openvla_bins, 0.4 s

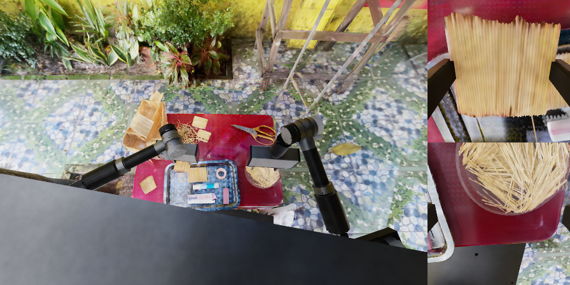R 190 98 776, 1 40 91, 100 6 -4, 82. L -132 82 865, 1 40 92, 99 12 -6, 60. Base. Head 10 66. Camera 880, 0 -41 -91

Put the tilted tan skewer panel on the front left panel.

128 128 128 128 128 128 254 57 168 111 128 128 128 168 128 128 128 128 128
